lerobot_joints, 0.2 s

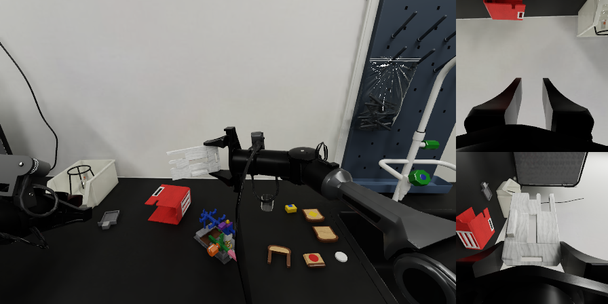R joints 20 122 -110 83 43 2, 498 25 303, 46 88 -15, 5 14 99, 74. L joints 0 65 -49 -1 15 2, 360 301 271, 94 -4 -34, 5 100 2, 23. Camera -1 -16 531, 92 0 -39, 0 -100 0
{"right_j1.pos": 19.7, "right_j2.pos": 121.5, "right_j3.pos": -110.1, "right_j4.pos": 82.7, "right_j5.pos": 42.9, "right_j6.pos": 2.0, "right_grip.pos": 86, "left_j1.pos": -0.4, "left_j2.pos": 65.2, "left_j3.pos": -49.1, "left_j4.pos": -1.5, "left_j5.pos": 15.0, "left_j6.pos": 2.3, "left_grip.pos": 26}

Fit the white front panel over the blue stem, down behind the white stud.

{"right_j1.pos": 19.7, "right_j2.pos": 121.5, "right_j3.pos": -110.1, "right_j4.pos": 82.7, "right_j5.pos": 42.9, "right_j6.pos": 2.0, "right_grip.pos": 38, "left_j1.pos": 0.1, "left_j2.pos": 68.6, "left_j3.pos": -51.0, "left_j4.pos": -0.9, "left_j5.pos": 17.4, "left_j6.pos": 1.2, "left_grip.pos": 27}
